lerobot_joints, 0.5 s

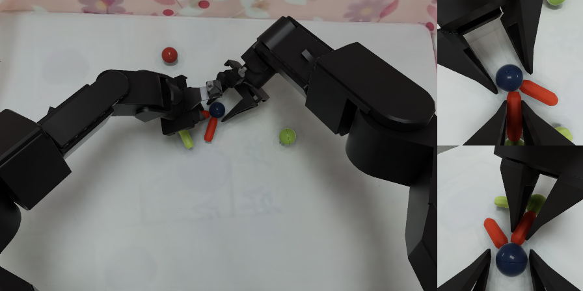R joints -63 -2 93 -21 27 64 -74, 460 22 25, -48 68 -55, 82 57 -1, 45. L joints 55 -29 -81 70 48 -41 -32, 451 64 27, 4 -56 -83, -100 -8 1, 16. Camera 201 100 790, 23 -9 -97, -8 -99 7
{"right_j1.pos": -62.7, "right_j2.pos": -1.9, "right_j3.pos": 93.1, "right_j4.pos": -21.4, "right_j5.pos": 27.3, "right_j6.pos": 63.5, "right_j7.pos": -73.7, "right_grip.pos": 45, "left_j1.pos": 55.1, "left_j2.pos": -29.3, "left_j3.pos": -80.9, "left_j4.pos": 70.3, "left_j5.pos": 48.2, "left_j6.pos": -40.7, "left_j7.pos": -32.2, "left_grip.pos": 16}

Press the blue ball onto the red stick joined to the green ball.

{"right_j1.pos": -55.5, "right_j2.pos": 15.3, "right_j3.pos": 60.6, "right_j4.pos": -45.7, "right_j5.pos": -3.3, "right_j6.pos": 76.9, "right_j7.pos": -14.5, "right_grip.pos": 46, "left_j1.pos": 54.5, "left_j2.pos": -29.7, "left_j3.pos": -80.6, "left_j4.pos": 71.8, "left_j5.pos": 49.4, "left_j6.pos": -37.2, "left_j7.pos": -33.9, "left_grip.pos": 2}
